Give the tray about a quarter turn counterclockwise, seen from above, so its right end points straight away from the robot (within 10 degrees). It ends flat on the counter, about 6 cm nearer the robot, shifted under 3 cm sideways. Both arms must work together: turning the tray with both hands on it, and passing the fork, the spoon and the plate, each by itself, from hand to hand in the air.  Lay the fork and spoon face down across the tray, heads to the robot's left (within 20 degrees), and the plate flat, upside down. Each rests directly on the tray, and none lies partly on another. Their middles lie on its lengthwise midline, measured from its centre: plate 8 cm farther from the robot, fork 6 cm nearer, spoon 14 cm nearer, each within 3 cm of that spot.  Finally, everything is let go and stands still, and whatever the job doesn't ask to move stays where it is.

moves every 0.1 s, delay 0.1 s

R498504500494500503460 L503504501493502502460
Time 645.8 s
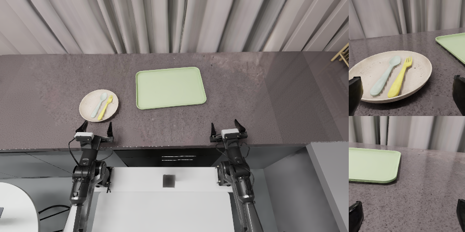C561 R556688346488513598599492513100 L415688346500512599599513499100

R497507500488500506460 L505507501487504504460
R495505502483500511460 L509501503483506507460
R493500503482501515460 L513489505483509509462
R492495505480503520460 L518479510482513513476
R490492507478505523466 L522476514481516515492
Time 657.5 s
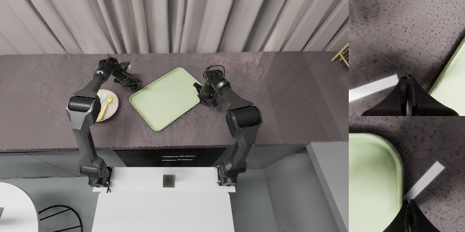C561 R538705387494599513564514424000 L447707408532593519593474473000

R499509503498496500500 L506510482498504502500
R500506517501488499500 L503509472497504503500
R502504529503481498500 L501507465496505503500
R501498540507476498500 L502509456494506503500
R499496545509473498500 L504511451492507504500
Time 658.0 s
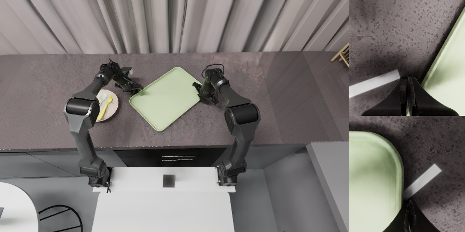C561 R538707392493599513573514433000 L448709399531594515592475471000

R494494546510472498500 L509512447492509504500
R490492547511472498500 L512513445491510504500
R485490547512472499500 L513513445491512504500
R481488547513471500500 L513514446492513505500
R479486544513472500500 L514514449492514507500
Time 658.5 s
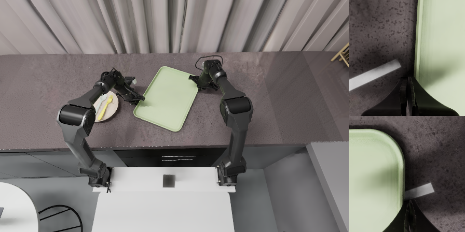C561 R535706410489597522593518468000 L453709382530595507589475462000

R477484541514474500500 L515515451493515508500
R481484530511480501500 L513513459493512507500
R483484521509485501500 L509512466494508507500
R491484513507492502500 L500508476495503505500
R497484508505496502500 L494505484496500504500
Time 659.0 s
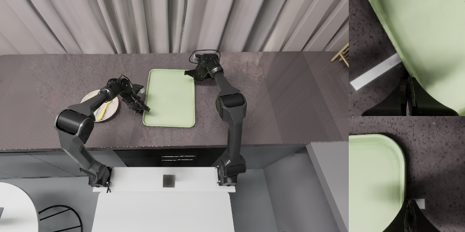C561 R529704422482594530598519499000 L459709370526597502583479449000

R498489505503498502500 L493504489496500503500
R499493504 L494503491496500503500
R498497504501500502500 L494504492497500503500
R498498503 L494504493497500503500
R498499503501500502500 L495503494498500503500
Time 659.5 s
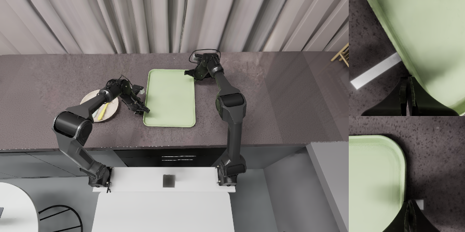C561 R529705423481594529598519502000 L459707368525597502583479449000

R498498503501500501500 L495504494497500503500
R498496503 L495505494497500503500
R498494503 L495506494497500503500
R498491503 L495506494497500503500
R498490503502500502500 L495507494497500503500
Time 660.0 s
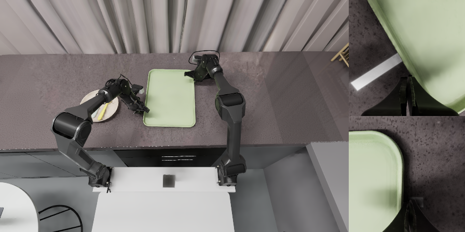C561 R529707422481594527598519501000 L459706368526597503583479449000

R498490503502500502500 L495507494496500503500
R498490503503500502500 L496507494496500503500
R498491503 L497506495497500502500
R499492503 L498506497
R499493502 L499505498
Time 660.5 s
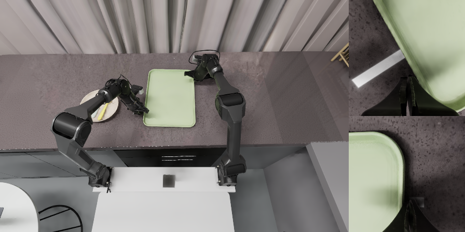C561 R529706423481594527598520501000 L458707367524597501584480449000

R499493502 L500503499
R499495502
R499498501
hold
hold
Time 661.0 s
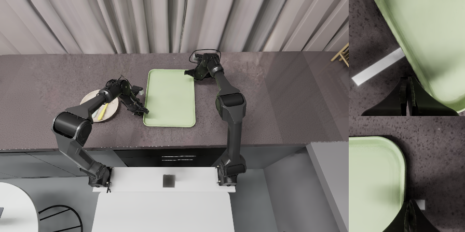C561 R529705423480593529598521502000 L458708366523597500584480449000

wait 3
R501490499502501501490 L498489501505499501490
R502478499504501501500 L495479501509499501500
R490470496504500506500 L482470499510495502500
R478468492503500511500 L470465498510492501500
R457472484500498517500 L455465500509489500500
R440477477497495520500 L444466503508488499500
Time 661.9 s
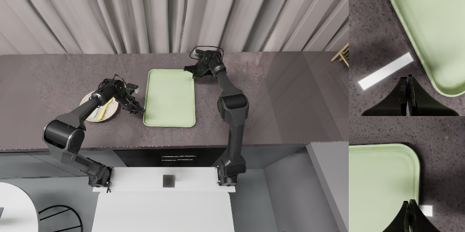C561 R525695422472590535596529502000 L452699365521597510587486452000

R430479472495493522540 L436475507507489499529
R426478471494493524540 L431483509506490499529
R428475469492493525540 L434499507503491499519
R430473467491493526540 L438510504501492499500
R432469465490493526534 L447515502500494499500
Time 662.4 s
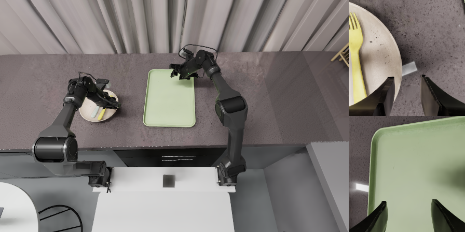C561 R499684412444579527582556507054 L424692367519596520594488467028

R433467461489492526517 L455515503501495500500
R435463458488492527500 L466511503501496500500
R436460456487491527500 L473507504502497500500
R439456454486491528500 L484502504
R442453453485491528500 L491500504
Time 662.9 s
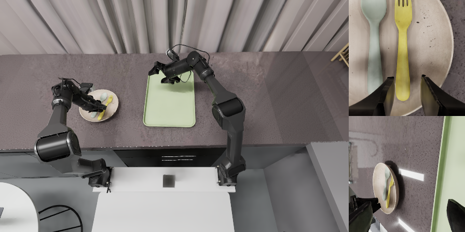C561 R475670398420558513559580504079 L408696365517596520596489474028

R448450452484490528500 L497500504
R452449452484490527500 L499499504
R459451455485490525500 L499499504
R465454457485491523500 L499499503
R473459463486491520500 L499499503
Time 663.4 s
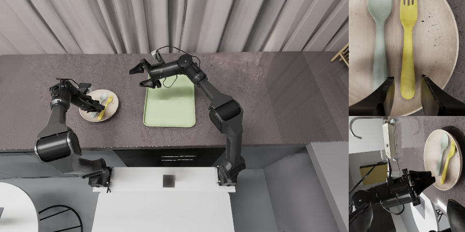C561 R457653382405531498531595495079 L407696365517596521596489474028

R478463468487492518500 L500498503
R484468475490493515500 L500497502502500500500
R489471479492495513500 L500496501
R493479485493496510500 L500496501
R496485489495496507500 L500497501
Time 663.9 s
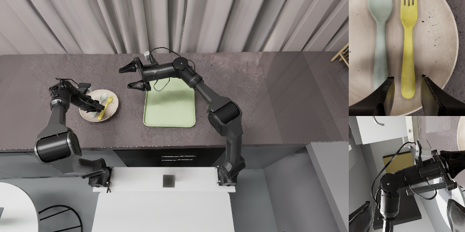C561 R450643373402516491517598486079 L407696365517596522596489474028

R497490491495496506500 L500499501
R497491492496496505500
R497491491496496505500
R497491491496495505500 L499499502
R498493494496496504500 L500499502
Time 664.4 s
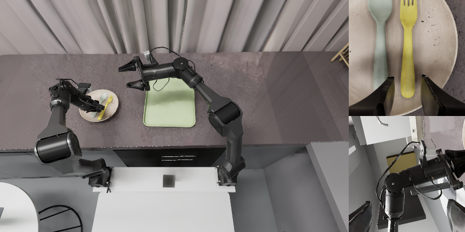C561 R450641373401513492514598485079 L407695364517596522596489474028

R498496494497497503500 L500499502
R498499496498497502500 L500499502
R499501498
R499502499
R499502500
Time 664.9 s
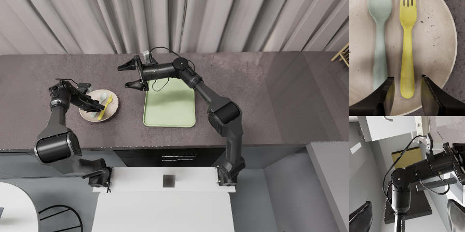C561 R450639371401509488511598482079 L407695365517596522596489474028

hold
hold
hold
L499503507504499500500
L498507514507498500500
L500516513506498499500
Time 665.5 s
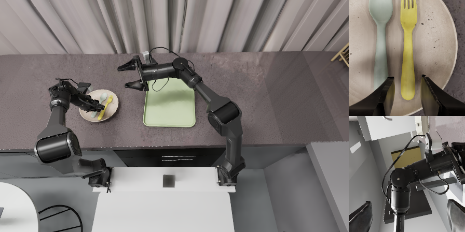C561 R450639371401509488511598482079 L407695366517595524596490474028

L502524508503499498500
L504528503
L504527501500500497500
L504523499
L504519497499501498500
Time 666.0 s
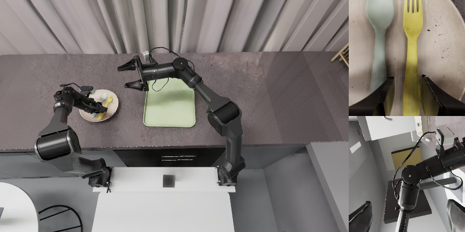C561 R450639371401509488511598482079 L408704368519594529596488475028

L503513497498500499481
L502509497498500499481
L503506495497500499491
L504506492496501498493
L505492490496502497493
